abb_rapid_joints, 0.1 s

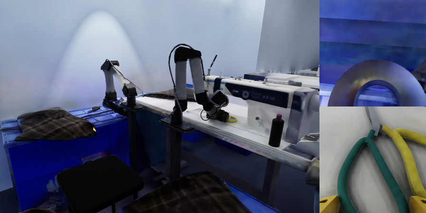R joints -41 88 11 31 -39 -35, 269 -321 13, 82 13 -56, 17 -99 2, 60. L joints 96 142 45 6 56 90, 107 500 -134, 82 8 -57, 10 -99 1, 93. Camera -728 -972 410, 61 74 -28, 77 -63 1
T_ROB_R: MoveAbsJ [-41.1,88.0,10.5,30.8,-39.1,-35.1], vmax, fine, tool0;
T_ROB_R: g_MoveTo 59.6;
T_ROB_L: MoveAbsJ [95.7,141.8,45.2,5.9,56.1,90.1], vmax, fine, tool0;
T_ROB_L: g_MoveTo 93.1;

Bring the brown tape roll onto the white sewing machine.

T_ROB_R: MoveAbsJ [-46.9,80.3,9.7,23.7,-42.2,-42.5], vmax, fine, tool0;
T_ROB_R: g_MoveTo 36.4;
T_ROB_L: MoveAbsJ [95.2,143.9,46.5,5.6,56.0,90.4], vmax, fine, tool0;
T_ROB_L: g_MoveTo 94.0;
